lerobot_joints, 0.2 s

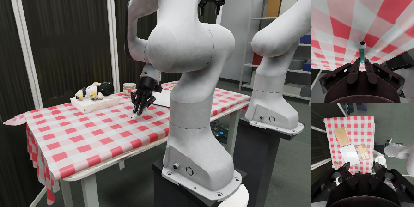R joints -1 -41 0 -131 -1 93 45, 340 -260 469, 4 -1 -100, -100 2 -4, 85. L joints 1 23 -26 -134 40 116 -34, 374 164 48, -22 59 -78, -93 -37 -2, 14. Camera -323 641 378, 72 -60 -33, -64 -77 0
{"right_j1.pos": -1.1, "right_j2.pos": -40.8, "right_j3.pos": 0.1, "right_j4.pos": -131.3, "right_j5.pos": -0.6, "right_j6.pos": 93.0, "right_j7.pos": 44.8, "right_grip.pos": 100, "left_j1.pos": 0.7, "left_j2.pos": 23.4, "left_j3.pos": -26.0, "left_j4.pos": -133.9, "left_j5.pos": 40.0, "left_j6.pos": 116.0, "left_j7.pos": -34.3, "left_grip.pos": 17}

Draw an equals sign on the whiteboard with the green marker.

{"right_j1.pos": -1.1, "right_j2.pos": -40.8, "right_j3.pos": 0.1, "right_j4.pos": -131.3, "right_j5.pos": -0.6, "right_j6.pos": 93.0, "right_j7.pos": 44.8, "right_grip.pos": 100, "left_j1.pos": 4.1, "left_j2.pos": 17.0, "left_j3.pos": -27.4, "left_j4.pos": -136.4, "left_j5.pos": 32.7, "left_j6.pos": 120.7, "left_j7.pos": -33.8, "left_grip.pos": 1}
